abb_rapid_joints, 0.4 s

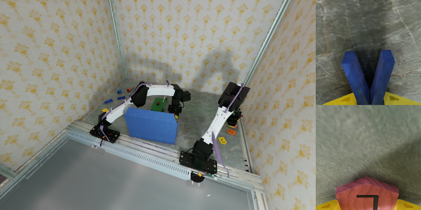R joints -25 130 97 -57 18 -89, 370 -527 13, -13 -28 -95, 91 -42 0, 39. L joints -50 152 140 -78 0 -57, 302 -100 17, -1 0 -100, 6 -100 0, 16. Camera -395 -209 710, 73 25 -64, 32 -95 0
T_ROB_R: MoveAbsJ [-24.8,129.9,96.6,-56.6,17.9,-89.4], vmax, fine, tool0;
T_ROB_R: g_MoveTo 39.2;
T_ROB_L: MoveAbsJ [-49.8,152.5,139.8,-77.6,0.5,-56.7], vmax, fine, tool0;
T_ROB_L: g_MoveTo 15.6;

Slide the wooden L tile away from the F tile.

T_ROB_R: MoveAbsJ [-18.5,123.0,93.2,-60.9,18.0,-87.2], vmax, fine, tool0;
T_ROB_R: g_MoveTo 35.3;
T_ROB_L: MoveAbsJ [-49.7,153.3,147.5,-85.0,0.7,-56.8], vmax, fine, tool0;
T_ROB_L: g_MoveTo 36.4;
